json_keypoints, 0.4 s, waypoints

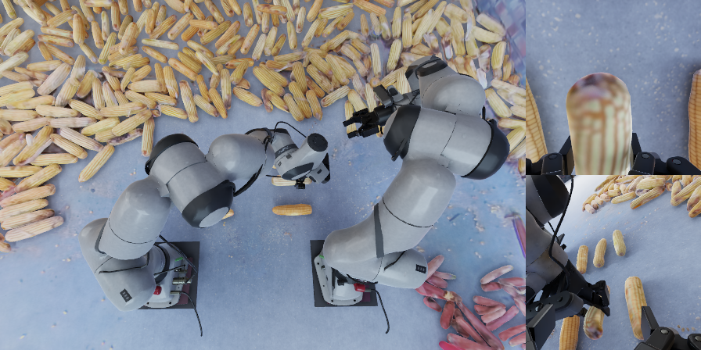R 473 -370 257, -21 89 -40, 86 -3 -50, 79. L 335 -197 65, -4 7 -100, -100 3 4, 49. Camera -9 -48 1165, 32 0 -95, -1 -100 0
{"right": {"points": [497.5, -477.3, 304.8, 430.1, -368.9, 281.4, 515.4, -371.6, 231.6]}, "left": {"points": [340.2, -205.2, 184.8, 300.6, -196.4, 66.7, 369.5, -198.3, 63.6]}}

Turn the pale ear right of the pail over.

{"right": {"points": [496.6, -452.4, 306.0, 430.3, -343.5, 282.1, 515.2, -347.1, 232.6]}, "left": {"points": [365.3, -135.1, 240.7, 335.7, -161.5, 126.5, 364.5, -160.4, 122.5]}}
